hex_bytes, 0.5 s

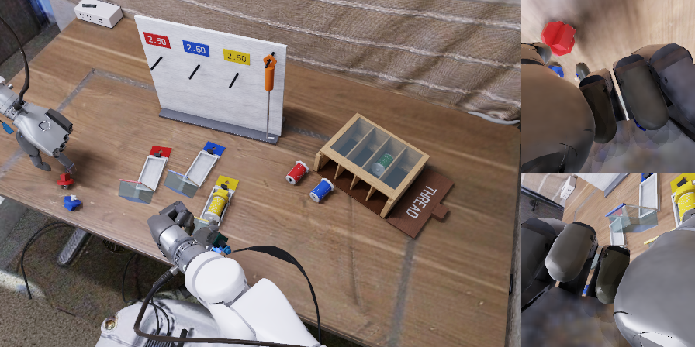R -137 759 390, 25 56 79, 95 -1 -30, 71, tips -21 -126 239, -21 -205 239, 4 -138 136, 28 -137 128, 37 -151 114. L -497 833 560, -14 99 0, 99 14 -2, 32, tips -55 147 221, -53 186 222, -24 140 125, -1 144 121, 16 150 113. Camera 901, 0 84 55, 100 0 0

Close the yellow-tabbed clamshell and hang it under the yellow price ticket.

72980383E8048757F137C800800800800800800800800800800800800800800800800800800800800800AE6800800800800800800800800800800800800800800800
